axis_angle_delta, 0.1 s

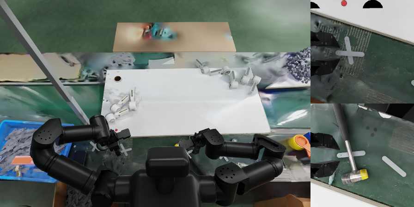R 280 -208 22, 0 2 -100, 94 33 1, 29. L 279 271 21, 1 -2 -100, -94 -33 0, 28. Camera -98 33 1222, 52 0 -86, -2 -100 -1

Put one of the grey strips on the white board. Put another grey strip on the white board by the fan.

right position: -0.2 0.1 -0.4; rotation: -0.18 0.01 0.98 5.9; gripper: 2.8
left position: 0.1 -0.1 -0.2; rotation: 0.25 0.12 -0.96 4.4; gripper: 2.8
